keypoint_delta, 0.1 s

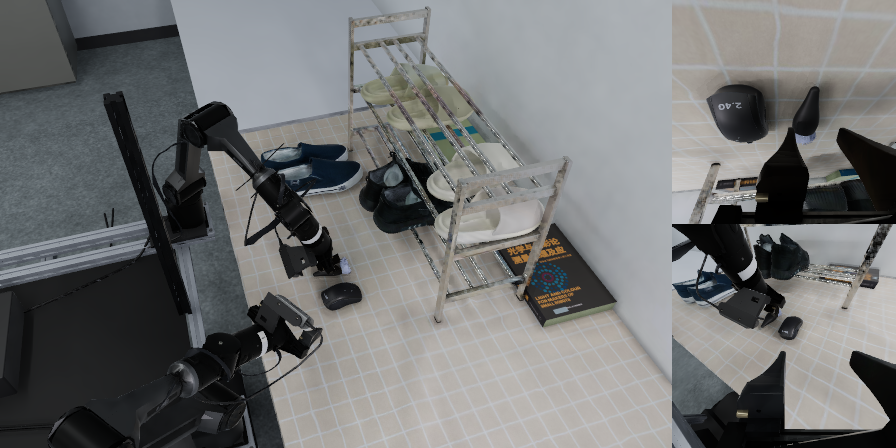R -71 925 624, 56 50 66, 75 2 -66, 81. L -11 993 843, 36 91 21, -32 -9 94, 56. Camera 1037, 0 72 69, 100 0 0

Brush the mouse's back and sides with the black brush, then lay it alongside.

R500500500497500503503500497 L471446523498500501501499493
